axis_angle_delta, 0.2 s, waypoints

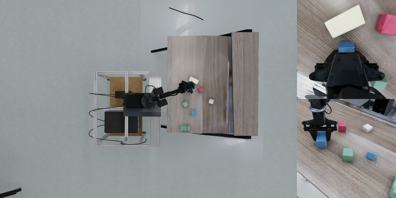R 240 89 25, -2 -1 -100, 65 -76 -1, 30. Camera 55 17 1978, -3 0 -100, 100 1 -3

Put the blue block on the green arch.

position: -2.0 -7.0 4.0; rotation: 0.06 -0.11 -0.99 7.3; gripper: 1.3
